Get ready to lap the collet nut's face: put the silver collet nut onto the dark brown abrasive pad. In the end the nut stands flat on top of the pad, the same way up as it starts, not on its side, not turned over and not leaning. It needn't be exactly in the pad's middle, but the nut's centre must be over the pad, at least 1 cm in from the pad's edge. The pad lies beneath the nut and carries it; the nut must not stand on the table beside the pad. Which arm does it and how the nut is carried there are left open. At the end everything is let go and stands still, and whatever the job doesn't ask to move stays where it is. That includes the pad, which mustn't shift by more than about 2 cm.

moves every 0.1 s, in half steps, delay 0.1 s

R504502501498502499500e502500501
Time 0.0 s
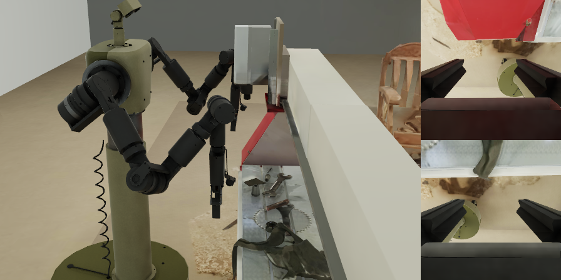C520 R503687592501600499492499400080e458649570 L524689798496600499492499400079e486653821

R514510508497508498500e502500507 L496504509
R526518512492512494500e506500509 L496504509
R536524515487516490500e507498513 L496502505
R547530518484520488500e511498516 L498502503
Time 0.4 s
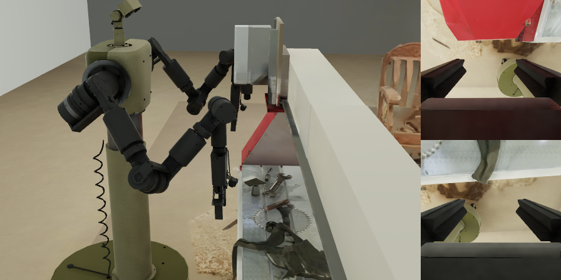C520 R506689593505600494485495401079e458649571 L524689798496600499492498400079e486653821

R557532521482520481500e512496517
R566532523481520475500e511494516
R570528523481520473500e514492518
R572524528483518467500e514492518
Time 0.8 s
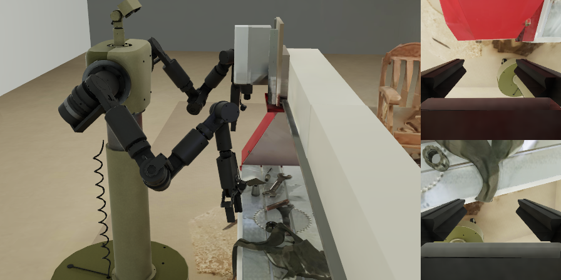C520 R519696596518596478468485407079e460647573 L524689798496600499492498400079e486653821

R576518533484512462500e513492515
R572514538486508462500e513490515
R570508543492504461500e513490513
R565502547495500461500e513488510
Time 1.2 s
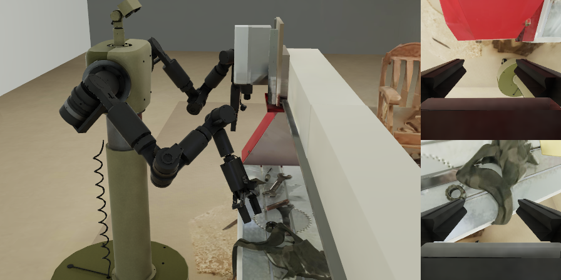C520 R535699603541584466455486412079e463645576 L524689798496600499492498400079e486653821

R556500548497496465500e513488510
R546498545500494470500e511490509
R536498542501494476500e508492506
R524500534501494483500e507494508
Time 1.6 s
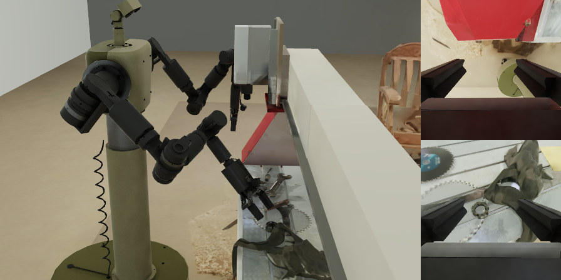C520 R546699612561571466455497411079e465643577 L524689798496600499492498400079e486653821

R515500524500496490500e504498505
R506500509e502500504
R502500504
R502500504
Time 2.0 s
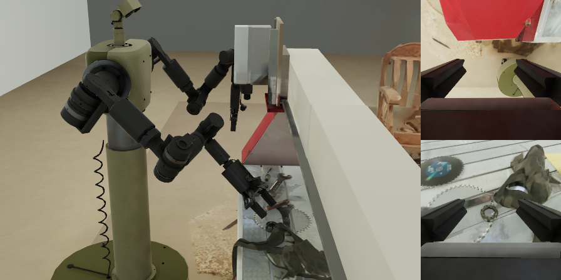C520 R549699615567567467457499410079e466642578 L524689798496600499492498400079e486653821

R501502506
R501502506
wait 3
R503510500501504498491
R505520496503510500491
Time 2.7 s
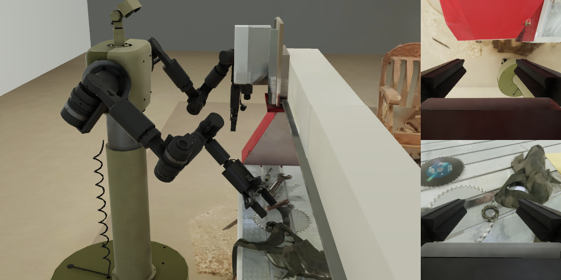C520 R549699616567567467456500410079e466643579 L524689798496600499492498400079e486653821

R505522496502512501486
R506524499500512500493
R506524499500512500490
R506522499500512500493
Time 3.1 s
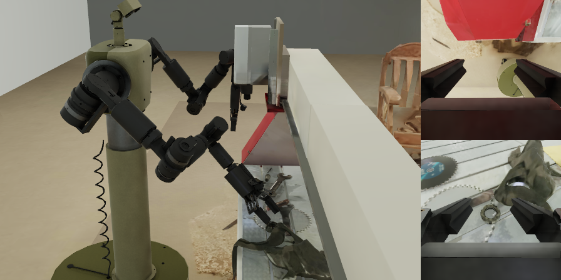C520 R551704615564567461448500415063e467645584 L524689798496600499492498400079e486653821

R506522499500506500495
R504524501
R506522499
R504518498
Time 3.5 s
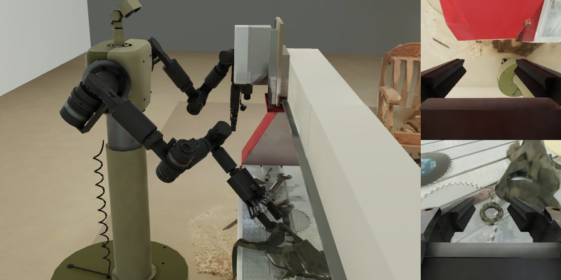C520 R552708614562567459445501417056e467647587 L524689798496600499492498400079e486653821

R503512500
R503508500
R500504500500500500474
R499502502500500500474
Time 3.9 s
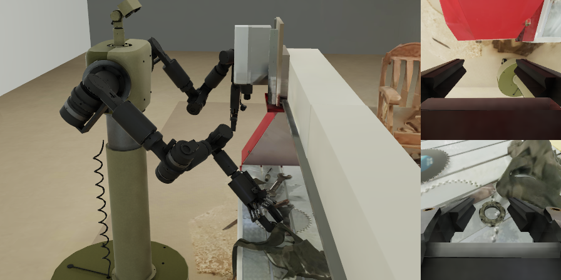C520 R553710614562567459444501417052e466647588 L524689798496600499492498400079e486653821

R500502500500500500482
R500502500500500500487
R500500500500500500487
R500500500500500500487
R500472500
R500444500
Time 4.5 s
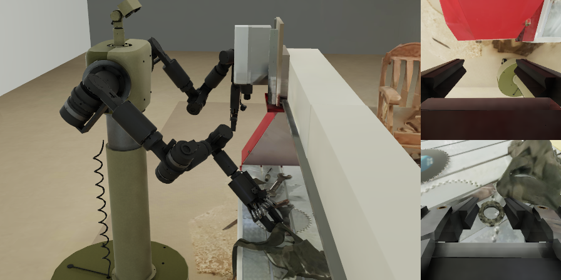C520 R553710614562567459444500417043e467647588 L524689798496600499492498400079e486653821

R500428507
R500418513
R499430534
R497446553
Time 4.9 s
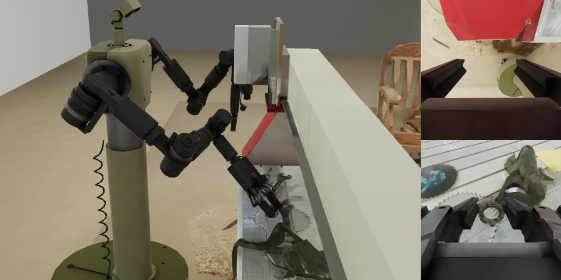C520 R552696616562567458444500417043e470642588 L524689798496600499492498400079e486653821

R500470536
R501492508
hold
hold
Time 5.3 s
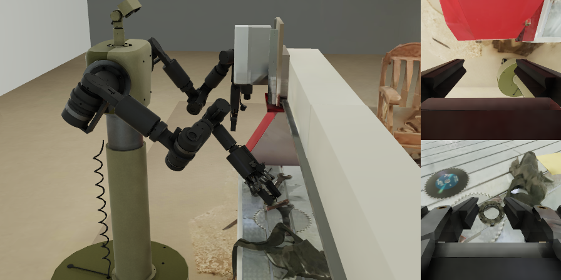C520 R552690623562567460445501417043e473640594 L524689798496600499492498400079e486653821

hold
R506502525500492500490e503496510
R518512595500474503490e511492531
R523520677502452504490e518484562
R516520739502434504490e522476580
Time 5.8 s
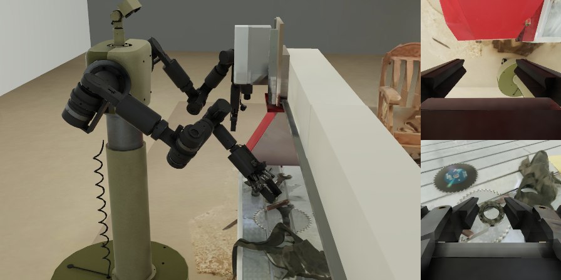C520 R554693636566568468456500410043e474638598 L524689798496600499492498400079e486653821

R499518768502426501490e519470590
R476512774501426498490e514466594
R462502738501436496490e507466586
R458496687501450496490e503472568
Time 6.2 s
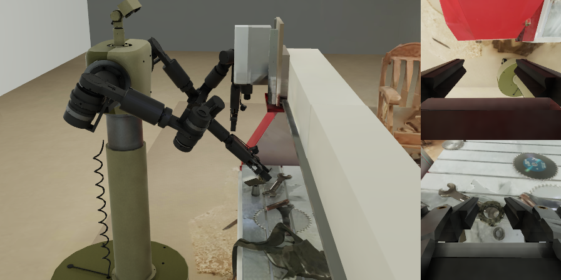C520 R552696692573568507509500400043e478633616 L524689798496600499492498400079e486653821

R469496612500468497490e501482541
R488498541501488498490e500492513
R497500508
R500500500
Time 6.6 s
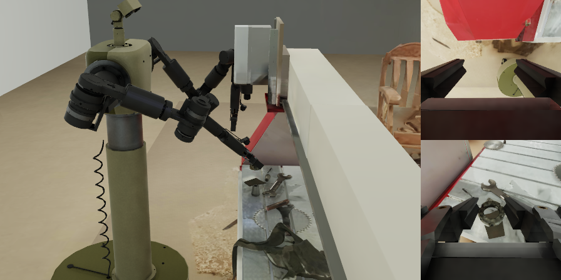C520 R547695713571567521529500404043e478629625 L524689798496600499492498400079e486653821

hold
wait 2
R501510498
R500522497
R500526497
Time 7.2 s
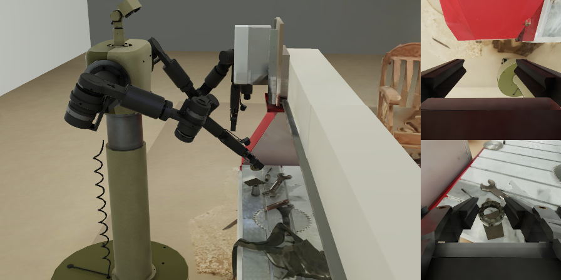C520 R547696712572567521528500404043e478629624 L524689798496600499492498400079e486653821

R498528499
R500526497
R498526499e486528502
R498526499e485530503
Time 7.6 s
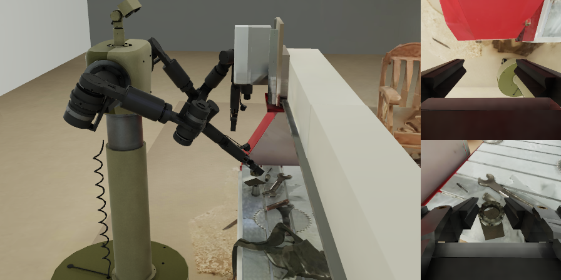C520 R548702712572567521528500404043e477632624 L524689798496600499492498400079e486653821

R498528496
R500524497
R498520499
R498514499
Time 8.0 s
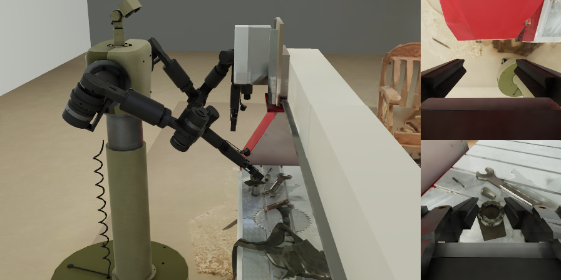C520 R548707711572567521528500404043e475637624 L524689798496600499492498400079e486653821

R500508500
R500504500499500502517e490514503
R499502502499500502517e492514504
R497502500500502500515
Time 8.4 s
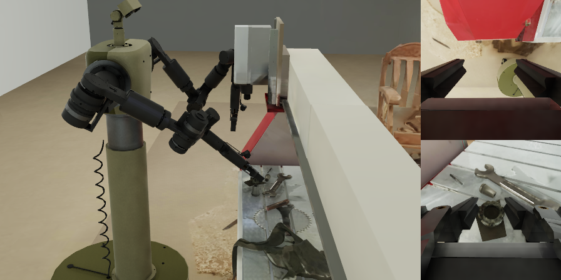C520 R548709711571567521528500404049e474639624 L524689798496600499492498400079e486653821

R498502499500500500505
hold
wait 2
R497470500
R494440498
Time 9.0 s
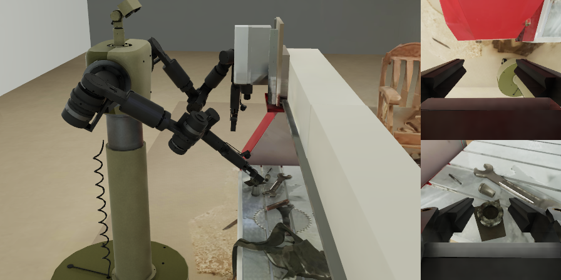C520 R547708711571567520528500404058e474638624 L524689798496600499492498400079e486653821

R478420493
R460410487
R476448492
R495488496
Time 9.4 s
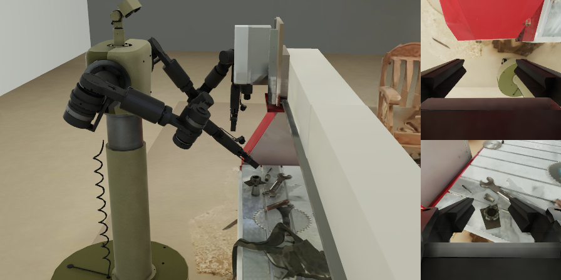C520 R542692710571567521529500404058e477633621 L524689798496600499492498400079e486653821

hold
hold
hold
hold
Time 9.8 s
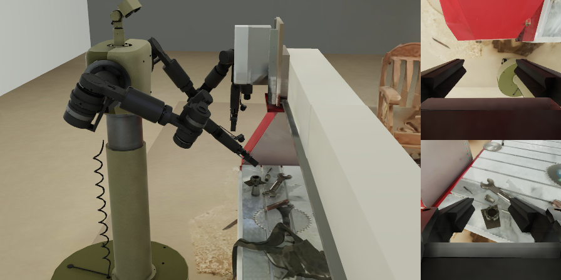C520 R541691710571567521529500404058e477633621 L524689798496600499492498400079e486653821

hold
hold
hold
hold
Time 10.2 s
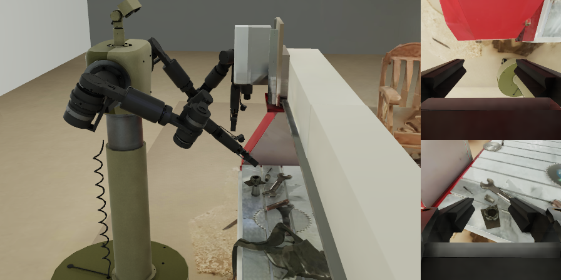C520 R541691710571567521528500404058e477633621 L524689798496600499492498400079e486653821

hold
hold
hold
hold
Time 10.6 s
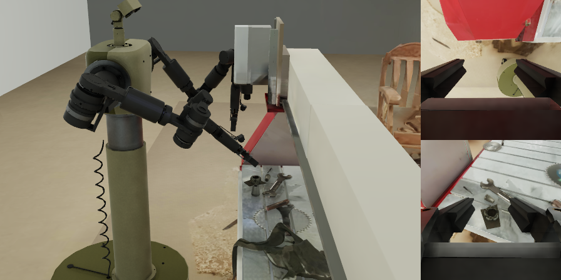C520 R541691710571567521528500404058e477633621 L524689798496600499492498400079e486653821

hold
hold
hold
hold
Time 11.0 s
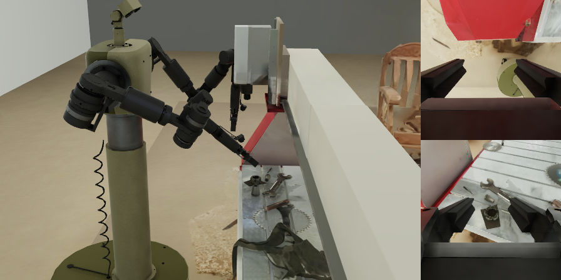C520 R541691710571567521528500404058e477633621 L524689798496600499492498400079e486653821

done
